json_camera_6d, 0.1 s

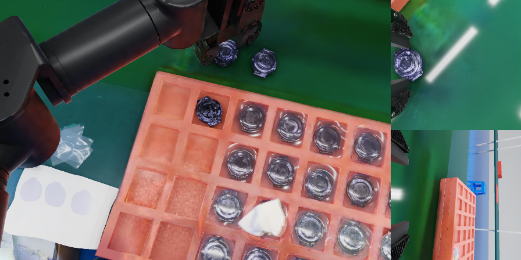R 396 -17 683, -6 -85 52, 100 -4 4, 82. L 57 -149 862, 0 25 97, 88 -46 12, 47. Camera 813, 0 -25 -97
{"right": {"position": [0.396, -0.017, 0.683], "rotation": [0.016, -0.520, -0.854, 0.998, -0.043, 0.045], "gripper": 0.082}, "left": {"position": [0.057, -0.149, 0.862], "rotation": [-0.470, -0.855, 0.219, 0.882, -0.455, 0.119], "gripper": 0.047}}

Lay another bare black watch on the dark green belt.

{"right": {"position": [0.396, -0.017, 0.683], "rotation": [0.016, -0.520, -0.854, 0.998, -0.043, 0.045], "gripper": 0.082}, "left": {"position": [0.057, -0.148, 0.864], "rotation": [-0.471, -0.855, 0.220, 0.882, -0.456, 0.118], "gripper": 0.060}}
